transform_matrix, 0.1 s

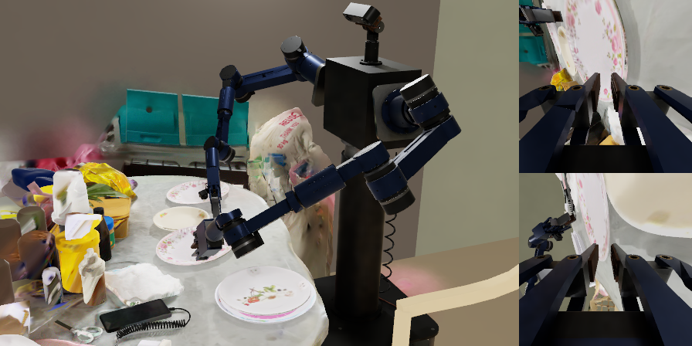R 458 -38 53, 20 86 -47, -20 -43 -88, 17. L 582 183 61, 7 -78 -62, 7 63 -78, 15. Camera 935 1678 851, -32 -88 -34, -94 34 0
right matrix: 0.960 -0.198 0.200 0.458 -0.269 -0.435 0.859 -0.038 -0.083 -0.878 -0.471 0.053; gripper: 0.017
left matrix: -0.995 0.069 0.073 0.582 -0.014 0.628 -0.778 0.183 -0.099 -0.775 -0.624 0.061; gripper: 0.015

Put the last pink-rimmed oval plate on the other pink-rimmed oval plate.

right matrix: 0.956 -0.208 0.207 0.462 -0.279 -0.428 0.860 -0.032 -0.090 -0.880 -0.467 0.046; gripper: 0.018
left matrix: -0.995 0.070 0.074 0.585 -0.014 0.629 -0.778 0.196 -0.101 -0.775 -0.624 0.059; gripper: 0.017
